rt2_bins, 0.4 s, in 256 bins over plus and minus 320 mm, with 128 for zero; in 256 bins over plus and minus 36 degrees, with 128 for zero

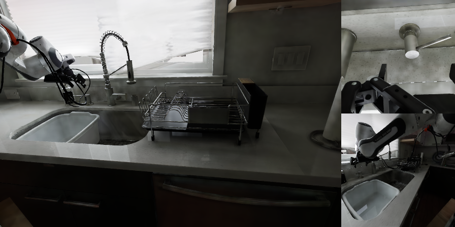R 656 524 139, 54 20 -82, -36 93 0, 88. Camera 94 -605 413, 73 56 -40, 59 -81 -5

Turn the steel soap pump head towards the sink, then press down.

0 137 134 113 128 126 99 98
